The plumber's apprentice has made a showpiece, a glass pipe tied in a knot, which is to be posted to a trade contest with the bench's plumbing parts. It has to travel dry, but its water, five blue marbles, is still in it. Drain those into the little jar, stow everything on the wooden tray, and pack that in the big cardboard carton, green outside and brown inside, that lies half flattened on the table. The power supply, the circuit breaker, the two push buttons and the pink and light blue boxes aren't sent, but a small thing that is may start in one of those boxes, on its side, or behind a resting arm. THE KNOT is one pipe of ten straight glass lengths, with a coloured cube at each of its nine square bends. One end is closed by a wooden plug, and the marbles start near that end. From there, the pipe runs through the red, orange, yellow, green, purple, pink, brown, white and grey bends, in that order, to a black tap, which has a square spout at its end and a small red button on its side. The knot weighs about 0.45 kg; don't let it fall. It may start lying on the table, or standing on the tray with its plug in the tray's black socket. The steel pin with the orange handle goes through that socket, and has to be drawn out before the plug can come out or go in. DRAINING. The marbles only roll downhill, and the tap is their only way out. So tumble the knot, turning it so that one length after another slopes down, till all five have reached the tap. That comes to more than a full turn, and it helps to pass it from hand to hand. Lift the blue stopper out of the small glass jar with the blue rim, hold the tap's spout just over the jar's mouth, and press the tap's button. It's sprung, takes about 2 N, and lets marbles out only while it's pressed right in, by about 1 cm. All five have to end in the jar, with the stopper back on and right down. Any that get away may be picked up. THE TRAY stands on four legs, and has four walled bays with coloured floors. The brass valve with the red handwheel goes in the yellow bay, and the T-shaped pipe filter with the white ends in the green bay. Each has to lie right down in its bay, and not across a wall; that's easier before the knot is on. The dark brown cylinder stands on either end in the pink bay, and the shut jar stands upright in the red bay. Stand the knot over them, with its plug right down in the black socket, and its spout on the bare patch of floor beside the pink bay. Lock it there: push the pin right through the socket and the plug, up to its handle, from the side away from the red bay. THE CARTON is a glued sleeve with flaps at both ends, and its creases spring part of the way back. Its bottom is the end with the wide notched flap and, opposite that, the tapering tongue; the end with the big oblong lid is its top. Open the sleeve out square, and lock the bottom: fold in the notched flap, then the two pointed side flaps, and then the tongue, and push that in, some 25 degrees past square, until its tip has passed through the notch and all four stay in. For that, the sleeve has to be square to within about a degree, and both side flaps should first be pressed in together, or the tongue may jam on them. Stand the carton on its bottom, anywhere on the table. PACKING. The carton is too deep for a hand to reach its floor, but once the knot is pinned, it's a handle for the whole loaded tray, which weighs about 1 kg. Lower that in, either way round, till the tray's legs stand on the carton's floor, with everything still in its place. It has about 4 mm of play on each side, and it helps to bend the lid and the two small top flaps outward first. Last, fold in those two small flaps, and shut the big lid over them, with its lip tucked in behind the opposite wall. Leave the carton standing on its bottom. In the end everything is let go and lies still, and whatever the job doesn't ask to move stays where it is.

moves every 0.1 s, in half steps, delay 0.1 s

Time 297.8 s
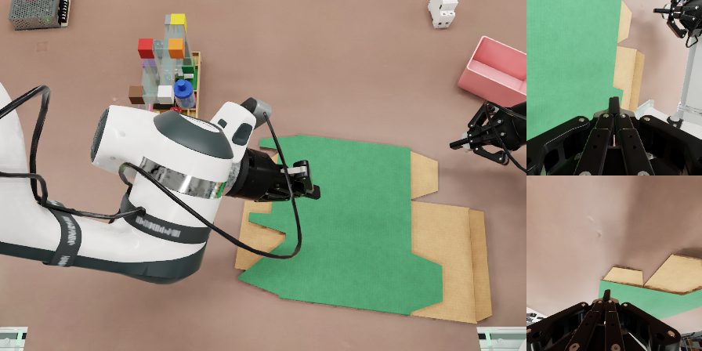C567 R598690347435576505503509400000e624543277 L525665313579562503562421502000e404550274

R502510502
R502510504
R502510504
R502510504
R502510504
R502508504
R502506506
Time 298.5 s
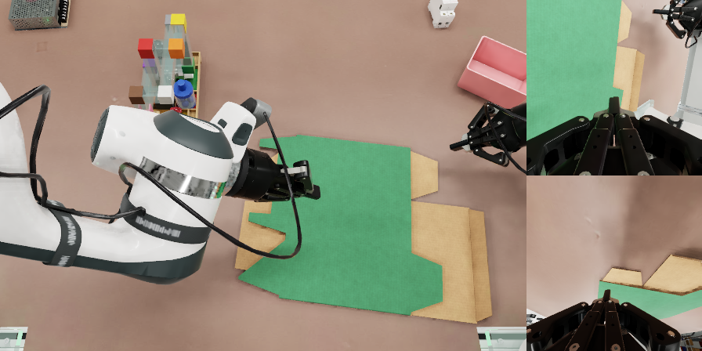C567 R598691347435576504503508400000e624543277 L525665313579562503562421502000e404550274

R500504506
R498500504
hold
hold
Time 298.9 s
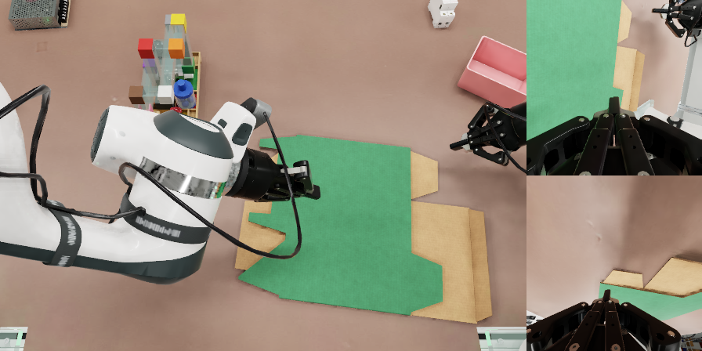C567 R598691348436577504503508400000e623544278 L525665313579562503562421502000e404550274

R496498498
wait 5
R484500502492498496500 L484514494500502502500
R468500505486498492500 L468528487500506502500
R448502511474496485500 L446546481500510502500
R434506513466496477500 L429560472502514502500
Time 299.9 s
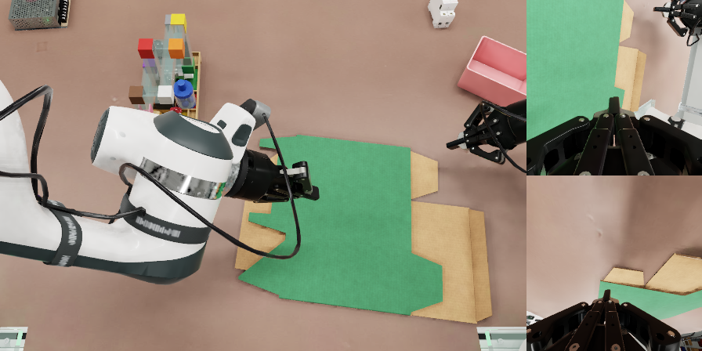C567 R594690348436577501504505400000e622544278 L524668312578562502562422503000e403551274

R444510515468496477500 L429554474502514502500
R444516515469496475540 L425554474502514502500
R450520515469496473540 L423550472502516500500
R452520515467498473540 L421550470504516500500
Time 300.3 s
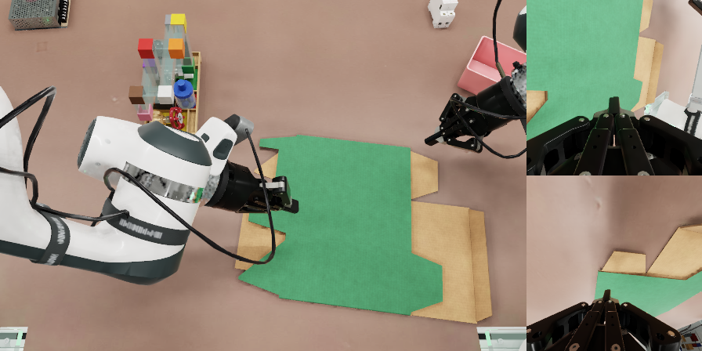C567 R583690350444582488507490401012e616546280 L515677309577564497564423500000e402551276

R442518521465498471538 L417556470504516500500
R435518523463498469526 L417560470504516500500
R448518521467498471514 L431550474504514500500
R441520525467496467500 L444554479504512500500
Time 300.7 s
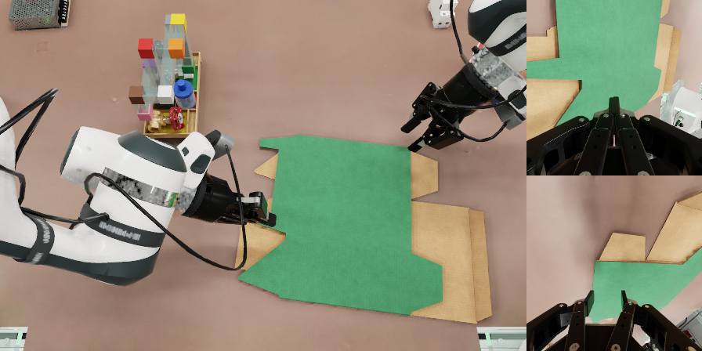C567 R572690352452584473507473404050e609550284 L505686305576565492564424495000e402551278

R439522525465496463500 L454560483504510500500
R453518523471498467500 L466550487502508498500
R447520527471498463500 L476556491
R443520527469496461500 L482558496
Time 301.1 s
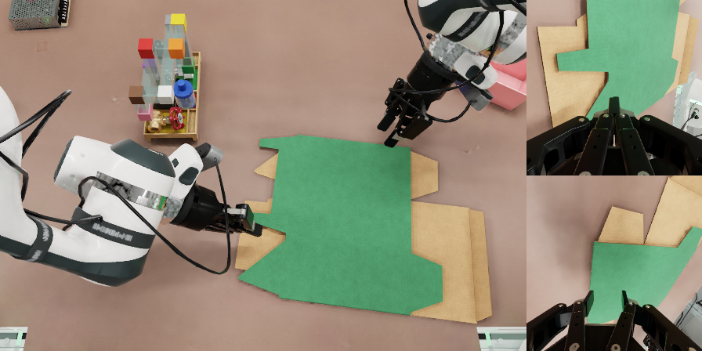C567 R562691353463584460504458409050e600557290 L501694303575565489565424492000e403554281

R457516525473498465500 L488544498
R449518531473496461500 L494542502
R447520531473496459500 L500536506504498496500
R459518527477496463500 L504526508506498496500
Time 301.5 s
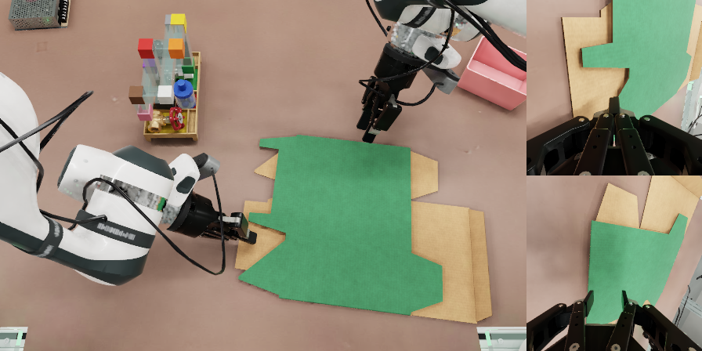C567 R552691355475581447500445417050e592567296 L499701302575565487565424492000e405557285

R461524529481496464500 L504522508506496498500
R469530525483496466500 L504518508504496498500
R483526524487498470500 L502512506
R494532520491498476500 L502506506
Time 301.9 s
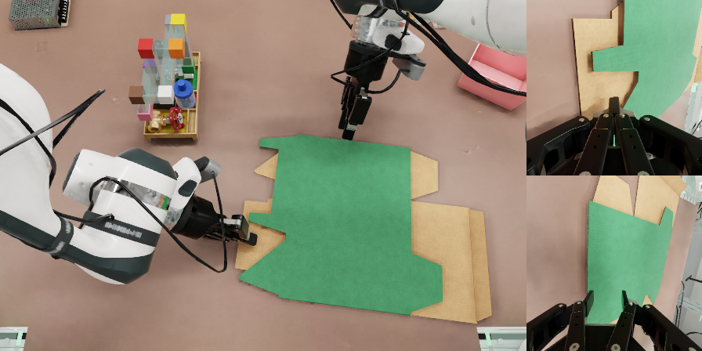C567 R543694356485577438495437422050e586578301 L499704302575565487565424492000e406559287

R504534516492500480500 L500502506506498498500
R512526514494500484500 L500500504506498498500
R516524510496502486500 L500500504506498498500
R518520510498502488500 L500500504506498498500
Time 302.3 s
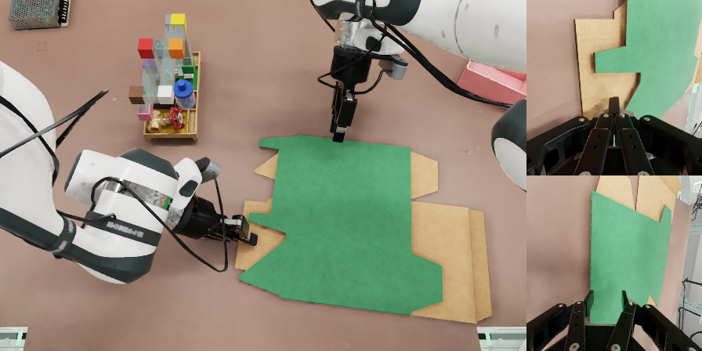C567 R541698357489576436494435424050e584585304 L499705303575565488565424492000e407560287

R518520506500502488500
R518518504500502488500
R518520504500502488500 L500496502
R518522504500502490500 L498494502
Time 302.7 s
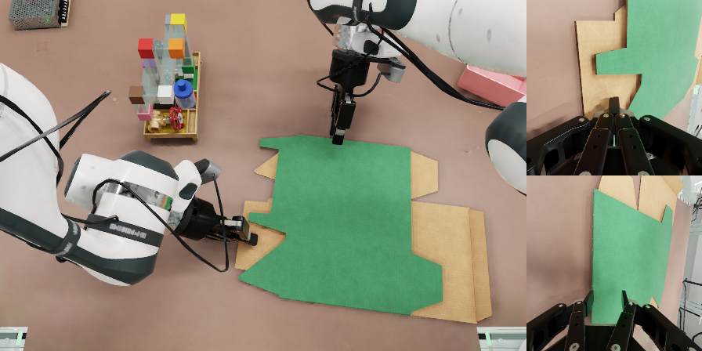C567 R541700356490576435494435425050e584587304 L499706303575565489564424491000e407560287

R518522506502504490500 L498494502
R516518508502504490500 L498494502
R516514510502504490500 L498494500
R514510510502504490500 L498494500
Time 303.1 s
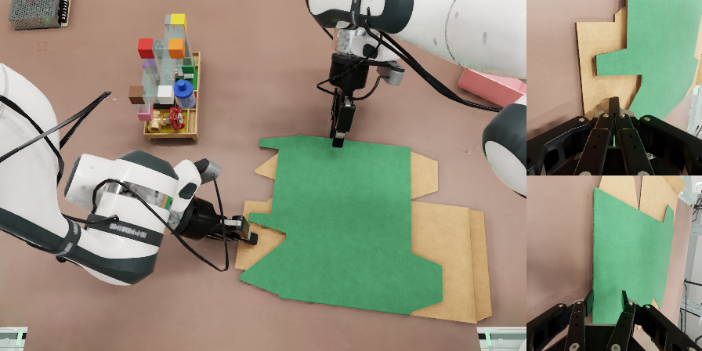C567 R541702356490575435493434425050e583587305 L499705303575565489564424491000e407560287

R514508510502504490500 L498494500
R514508510502504490500 L498494500
R514506510502502492500 L498496500
R510504508 L498496498
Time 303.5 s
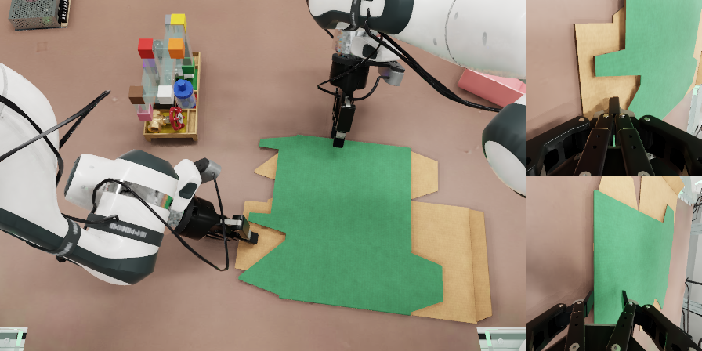C567 R543702356491576436490435425050e584587305 L500705303575565490564424491000e407560286

R506502506 L496498498
R502502504 L496500496
L496500496
L496500496
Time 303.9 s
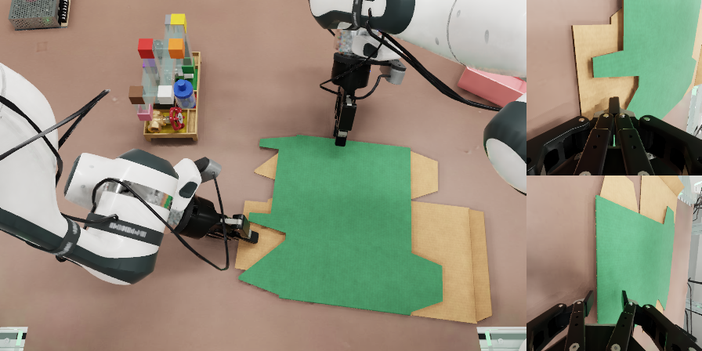C567 R543702357492576436489435424050e584588305 L500705304576565490564424491000e407560286

L496500496
L496500496
L496500498
hold
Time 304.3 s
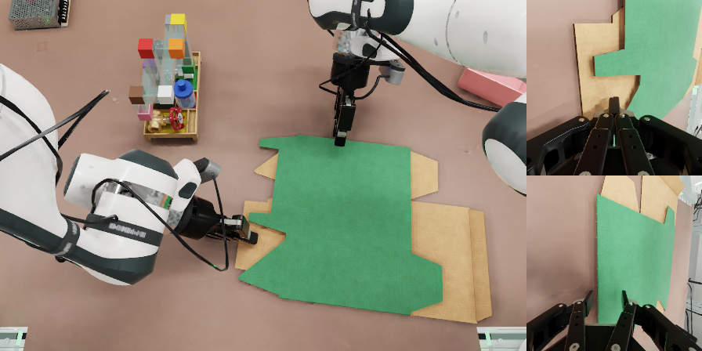C567 R543703357492576436489435424050e584588305 L499705303575565490564424491000e407560286

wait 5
R500500498 L500502500
R500502496 L500506500
R500502496 L502510498
R500504494 L502514498
R500504494 L502516500
R500504494 L502518500
R500504494 L504518500
R500504496 L504518502
R500504496 L504518502
R500502496 L504518502
L504518502
L504518502
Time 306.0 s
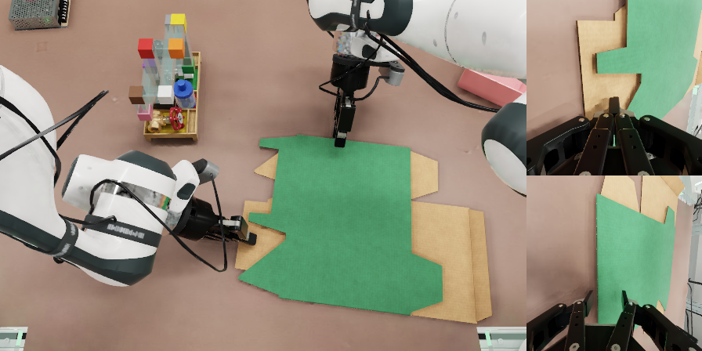C567 R543703357492576436489435425050e584588305 L499705303575565490564424491000e407560286

L504516502
L506512504
L508506504
L506506504
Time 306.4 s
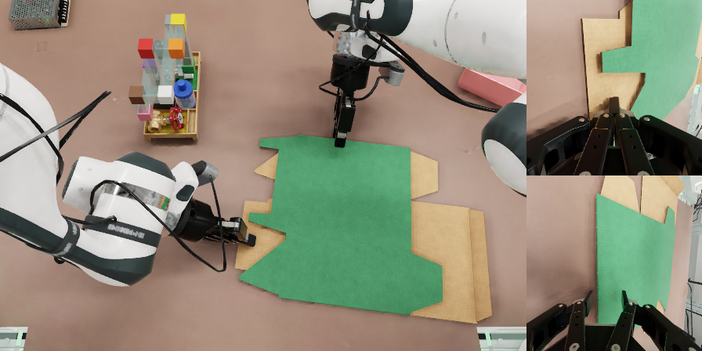C567 R543703357492576436489435425050e584588305 L499706303576564489564423491000e407560287

L504506504
L502506502
L500506500
L498506500
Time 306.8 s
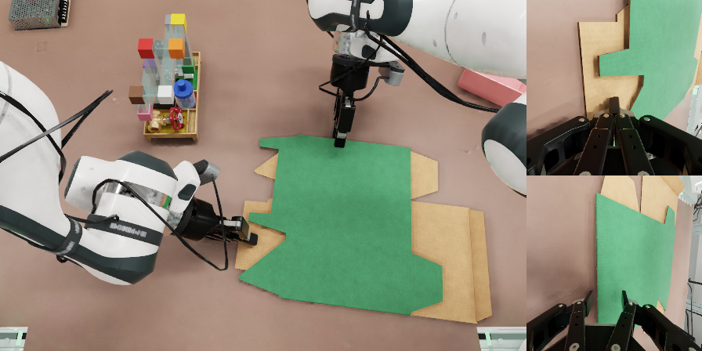C567 R543703357492576436489435424050e584588305 L499706303576564489563423491000e408561287

L498506500
L498506500
L498506500
L498506500
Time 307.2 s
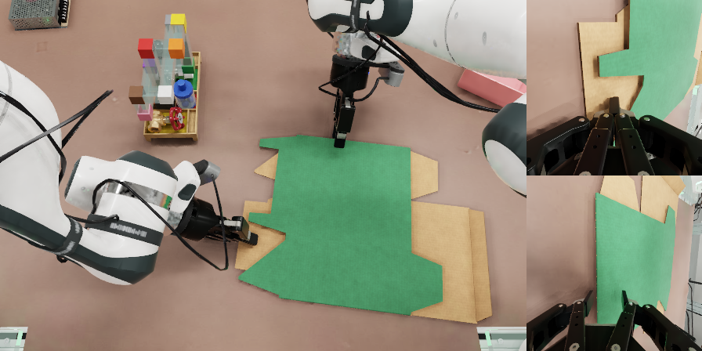C567 R543703356492576436489436424050e584588305 L500706303576564490563423491000e408561287

L498506500
L498506500
L498506500
R500502496 L498506500
R500504494 L498506500
R500504488 L498506500
R498504484 L498506500
R496504482 L498506500
R494502480 L498506500
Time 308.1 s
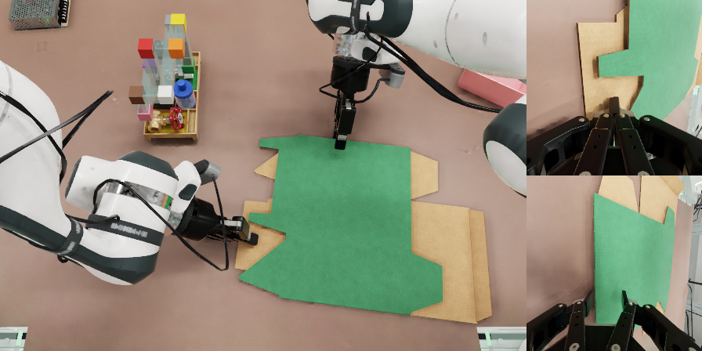C567 R543703355493576436489435424050e583587304 L500706303576564490564423491000e408561287

R494498482 L498506500
R494494484 L496506500
R494488484 L496506500
R494482482 L496506500
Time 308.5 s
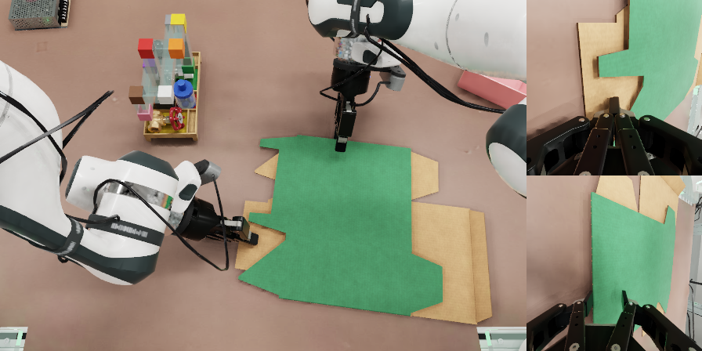C567 R544703354493577437489436424050e583585303 L500706303576564490564423491000e408561287

R492474480 L496506500
R488466480 L496506500
R486458478 L496506500
R485454476 L494506500
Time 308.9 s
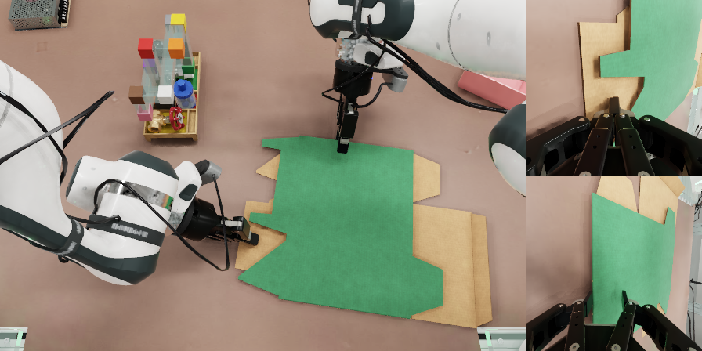C567 R544702353493577437488437424050e583583302 L500706303576564489564423490000e408561287

R482458478 L494506500
R484466478 L494506500
R484474480 L494506500
R486478482 L494506500
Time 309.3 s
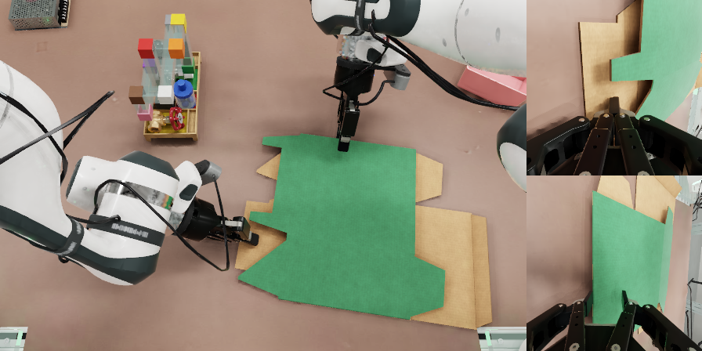C567 R544700353492578437489437423050e583581301 L500706303576564489564423490000e408561287

R486482482 L494506500
R486482484 L494506500
R488482486 L494506500
R490484488 L494506502
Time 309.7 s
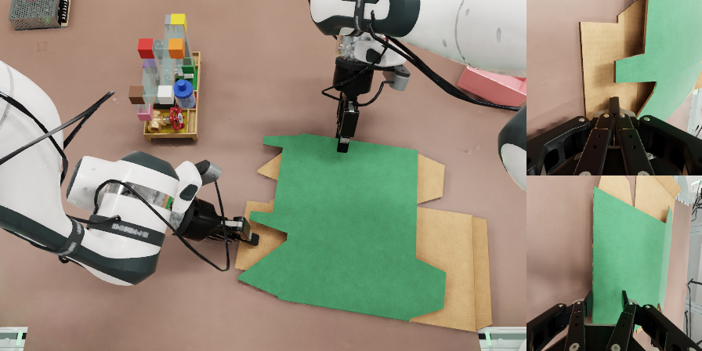C567 R543699352493578437489437423050e583581300 L500706303576564489564423490000e408561287

R492486490 L494506502
R494490492 L494506502
R496494494 L494506502
L494506502
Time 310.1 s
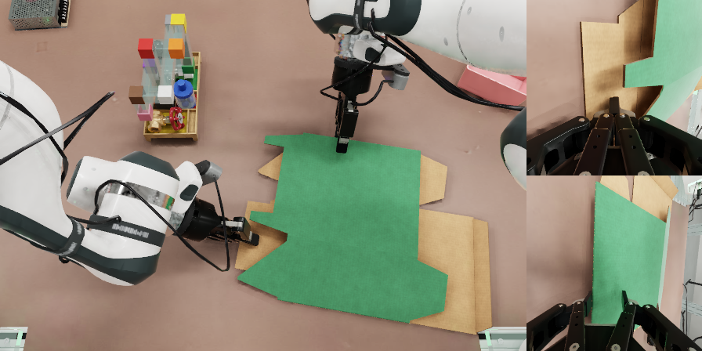C567 R542697350493577436490436424050e583580300 L500706303576564489564423490000e408561287

L494506502
L494506502
R504502506 L494506502
R504502506 L494506502
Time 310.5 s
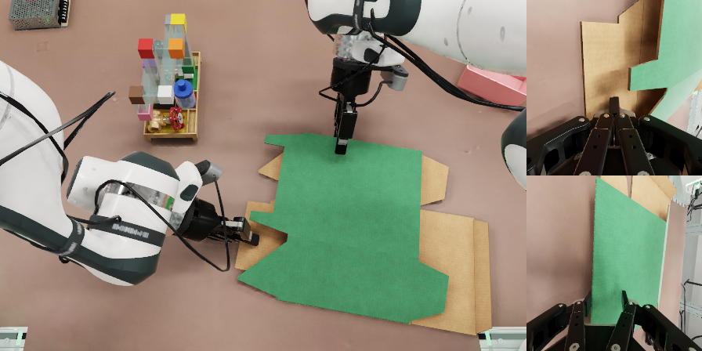C567 R542697350493576436490435424050e583580300 L500706303576564489564423490000e408561287

R504502506 L492506502
R504502506 L492506502
R504502508 L492506502
R504500508 L492506502
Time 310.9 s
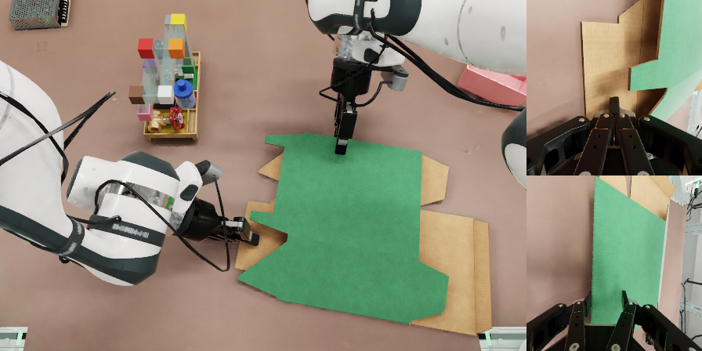C567 R542697349492576435490435425050e583580300 L500706303576564489564423490000e408561287

R502500508 L492506502
R502500506 L492506502
R500500506 L492506502
R500502506 L492506502
R500502504 L492506502
R498496498502502500500 L492506502
R496490490502504500500 L492506502
R492480482502506500500 L492506502
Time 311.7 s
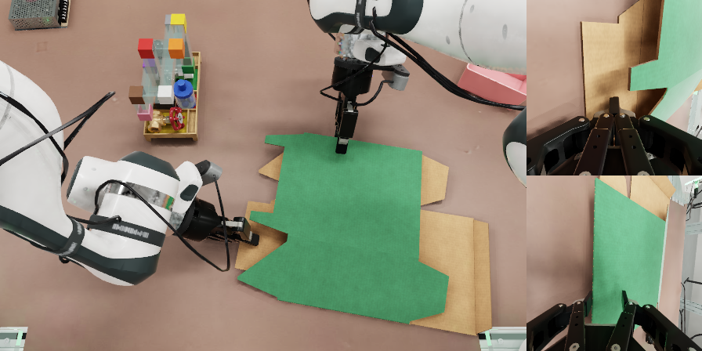C567 R542697350492576436489435425050e584579300 L500706303576564489564423490000e408561287

R493474472502508500500 L492506502
R491466466502506500500 L492506502
R489462460 L492506502
R489460454 L492506502
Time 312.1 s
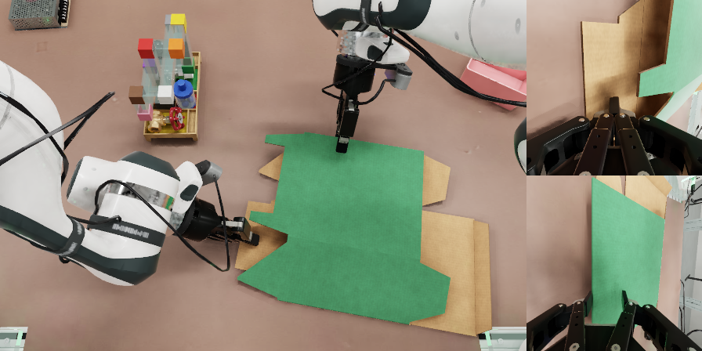C567 R542693349490576436487435425050e585576298 L500706303576564489564423490000e408561287

R489462450 L492506502
R489464446 L492506502
R491468444 L492506502
R491470444 L492506502
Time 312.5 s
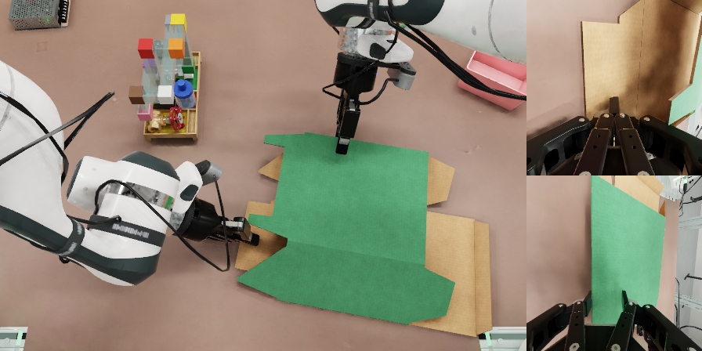C567 R541688345490577437486436424050e586570295 L500706303576564489563423490000e408561287

R483464440 L492506502
R477460433 L490506504
R470456427 L490508506
R466454425496502504500 L488508506
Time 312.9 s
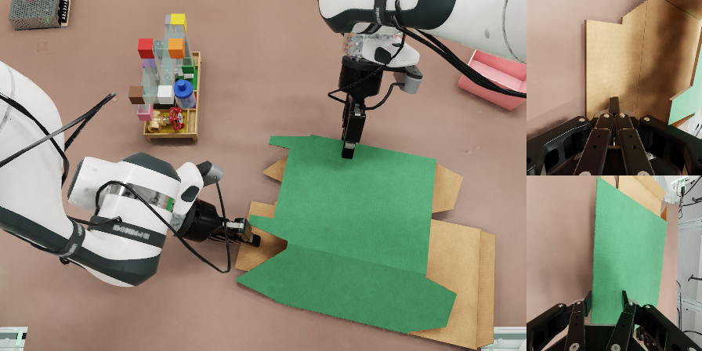C567 R544687342492578438485438423050e587567292 L501706302576564489563423489000e408561287

R460456423494500506500 L488508508
R454456423494500508500 L486510508496496502500
R450458425492500508500 L486510510496494502500
R446460425492500510500 L486512512496494502500
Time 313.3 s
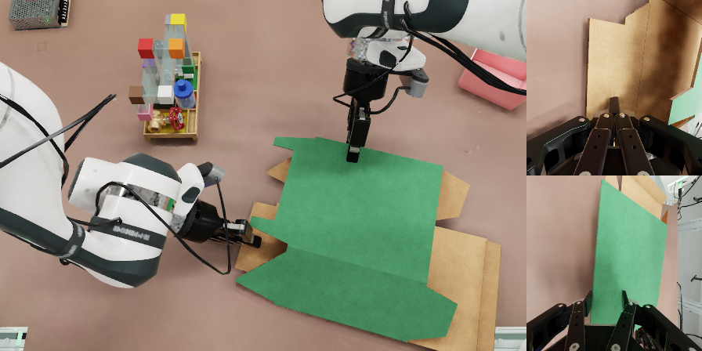C567 R545685339493579439483439423050e588563289 L501706302576564489563423488000e408561287

R444460423492500510500 L484512512496494504500
R440460421492500510500 L484512514496494504500
R440462423492498510500 L484512514496494504500
R438462425492498510500 L484512516496494504500
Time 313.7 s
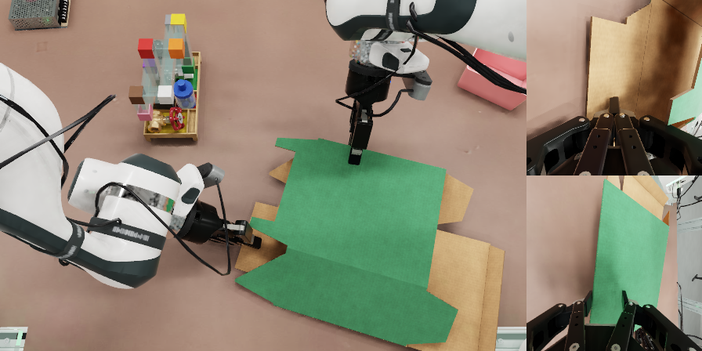C567 R546684338493580440483440422050e589562288 L501706301576563488562423488000e408561287

R438464429490498510500 L486512516496494504500
R437464431490498512500 L486512518496494504500
R437466431490498512500 L486512518496494504500
R437466431490498512500 L486512518496494504500
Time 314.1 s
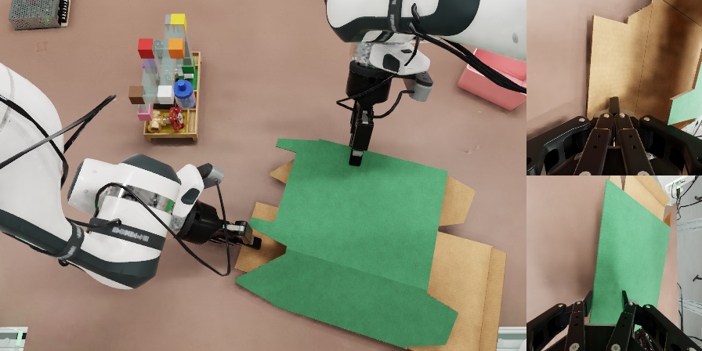C567 R546684337493580440482440422050e589561287 L501706301576563488562423488000e408561286

R437466431490498512500 L486512518498494504500
R435466433490498512500 L486512518498494504500
R435466433490498512500 L486512518498494504500
R435466433490498512500 L486512518496494504500
R435466433490498512500 L486512518496494504500
R435466433490498512500 L486512518496494504500
R435466433490498512500 L486512518496494504500
R435466433490498512500 L486512518496494504500
R500500500500500500500 L486512518496494504500
L486512518496494504500
L486512518496494504500
L486512518496494504500
L486512518496494504500
L486512518496494504500
R496500498 L486510516496494504500
R494500496 L486510516496494504500
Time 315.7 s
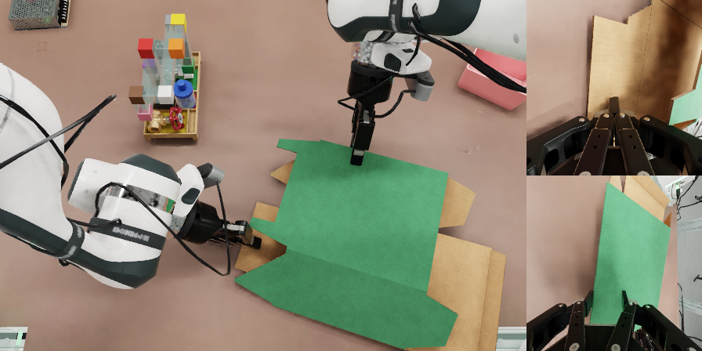C567 R547684338494580440482440422050e589561287 L501706301576564488563423488000e408561287

R494500496 L486510516496494504500
R494500496 L486510516496494504500
R494500496 L486510516496494504500
R494500496 L486510516496494504500
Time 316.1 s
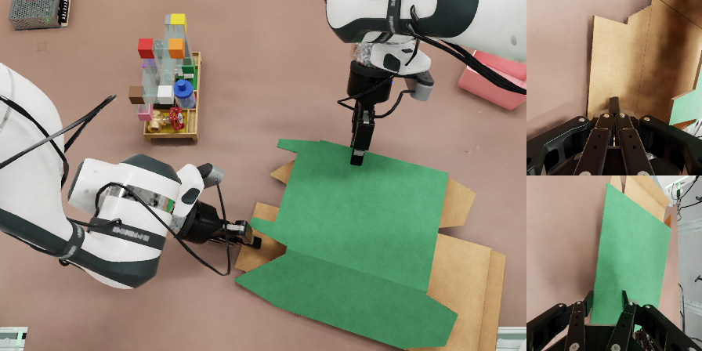C567 R547684338494580441482441422050e589561286 L501706301576564488563423488000e408561287

R494500496 L486510516496494504500
R494500496 L486510516496494504500
R494500496 L486510516496494504500
R494500496 L486510516496494504500
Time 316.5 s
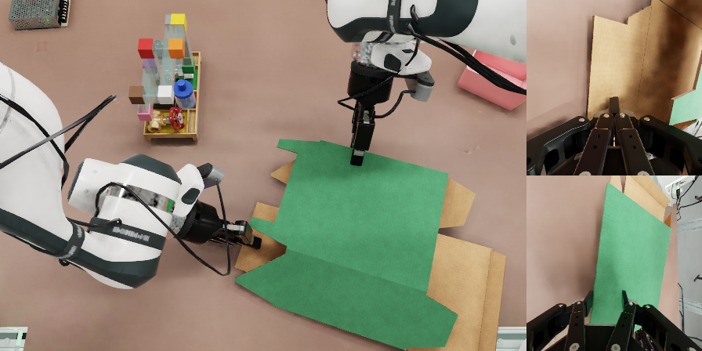C567 R547684338493580440482440422050e589561287 L501706301576564488563423488000e408561287

R494498496 L486506514498496502500
R494498498 L486502510
R494498498 L486498508
R494498498 L486492504500500500500
R494498498 L480490502500500498500
R494498498 L476486501500500496500
R494498498 L472484503498500492500
R494498498 L466484505498500490500
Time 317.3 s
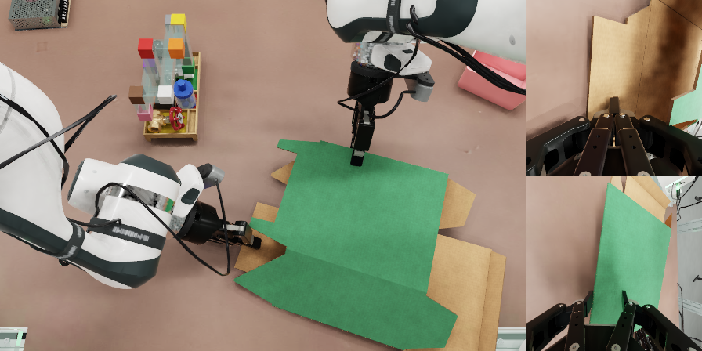C567 R547684337493580440482440422050e588561287 L501706301577563488562422488000e408561287

R496500500 L462482507498500488500
L460482509498500488500
R502502504 L460480511498500488500
R504502506 L466480507498500490500
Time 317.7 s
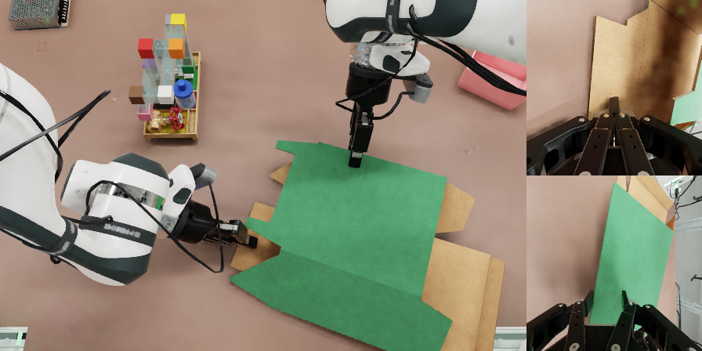C567 R545684336492579439483439423050e588561287 L499706302580559488558419489000e407561288

R506502508 L472480505498502494500
R506502508 L478480500
R508502508 L480482496
R508502508 L482482494
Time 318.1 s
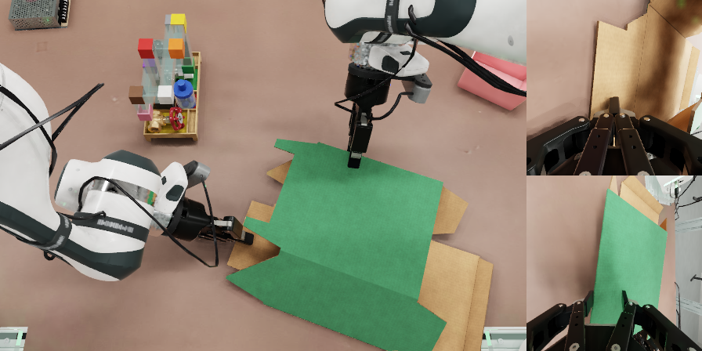C567 R545684336492579439483439423050e588561286 L497706303581558489557419490000e406561289

R508502508 L482482494
R508502508 L482482494
R508502508 L484482492
R508502506 L490480492
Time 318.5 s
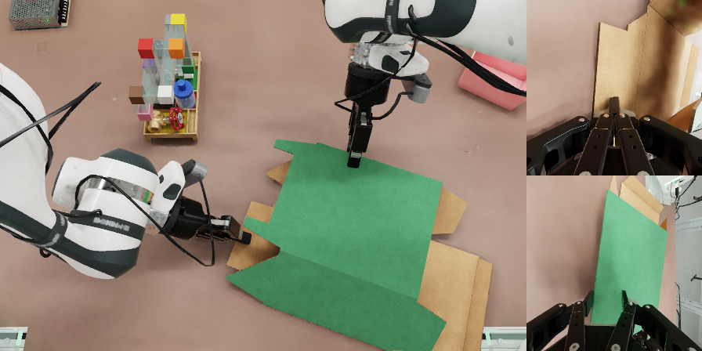C567 R545684337492579439483439422050e588561287 L495706304581558488557418489000e405560289

R508502506 L498480492
R508500504 L508480492
R506500502 L512482496
R502500502 L512488496
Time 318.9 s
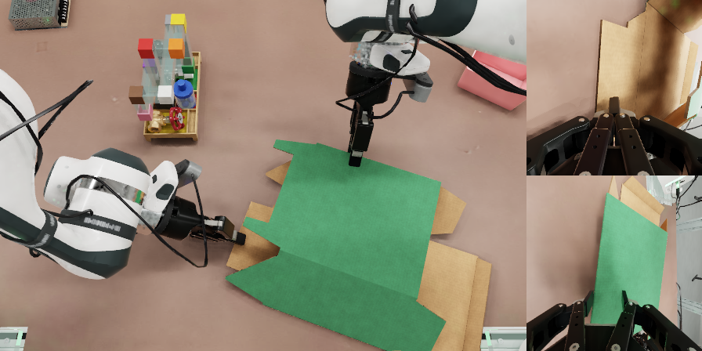C567 R546684337493580440483440422050e589561287 L494704303581557487556418488000e404559288

L510494496
L506500496
L504504498
L502504500
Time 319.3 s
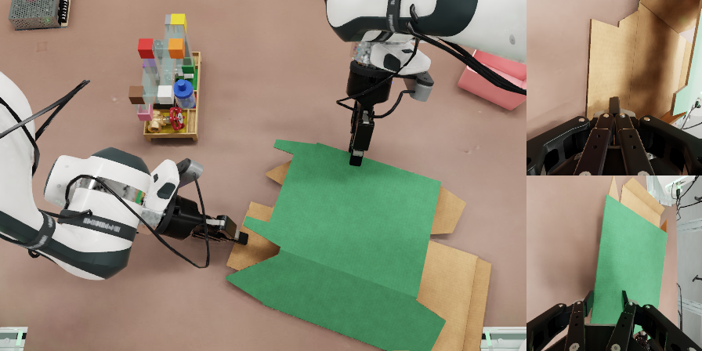C567 R546684337493580440483440422050e589561287 L495703302581557487556418489000e403558288

L502504502
L500504502
L500504502
L500504502
L500504502
L500504502
L500504502
L492504508500508502500
L482502512500516502500
L471498523500524504500
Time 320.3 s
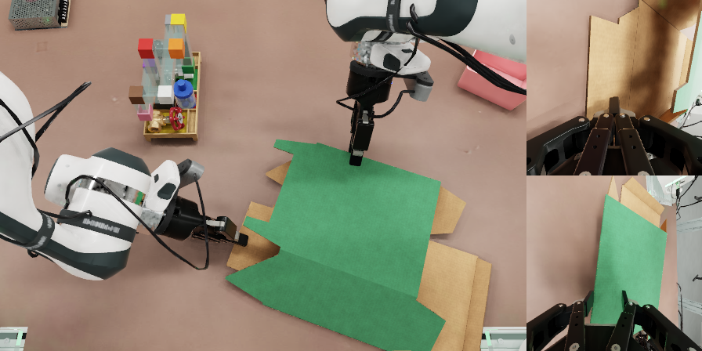C567 R546684338493580440483440422050e589561287 L494704301580558483556418487000e403558288

L469492535500526504500
L481488552500520500500
L493486560500512498500
L509488564500506498500
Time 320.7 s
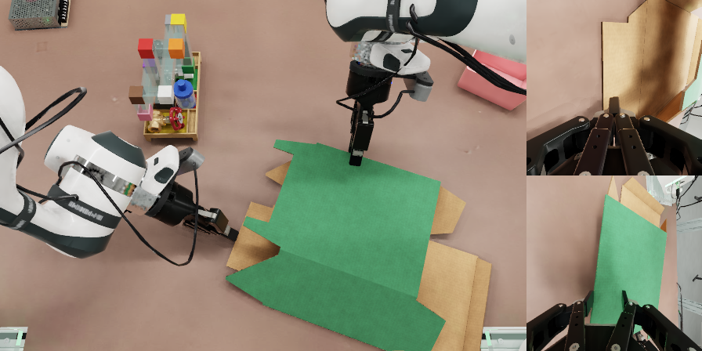C567 R546684337493580440483440422050e589561287 L489703307575560473557420480000e402559289

L523492563
L535498559
L545504555
L551512537500500500500
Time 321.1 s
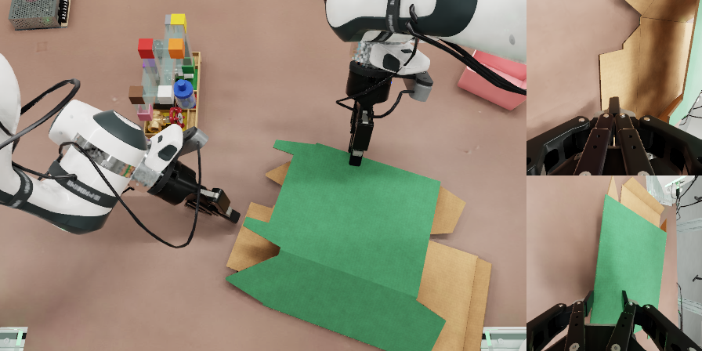C567 R546684337493580440483440422050e589561287 L492700314575561473557420479000e401559290

L558520521500498502500
L560524507502498506500
L558524497502500508500
L550520497502500508500
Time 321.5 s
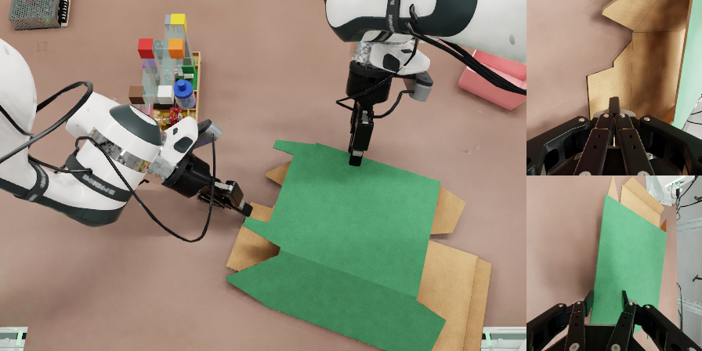C567 R546684337493580440483440422050e589561287 L498701315574562473558421479000e404561291

L542522499502498506500
L534524503
L526526507
L520530508
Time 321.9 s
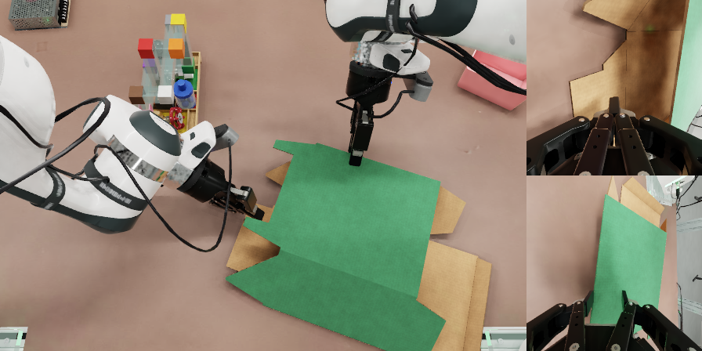C567 R546684337493580440483440422050e589561287 L503702313572564473560423478000e407562290

L516534512
L514534512
L514534512
L516534512
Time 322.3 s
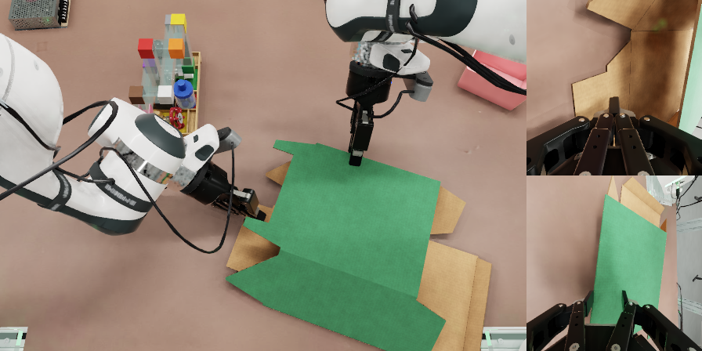C567 R546684337493580440483440422050e589561287 L503704313571564472561423479000e408564291

L514528512
L514522512
L514518512
L512516512
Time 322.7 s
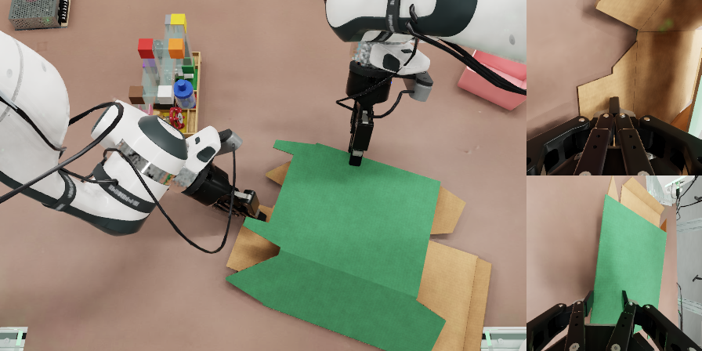C567 R546684337493580440483440422050e589561287 L503706313571564472561423479000e408565292

L512514510
L512516510
L512514508
L510512506
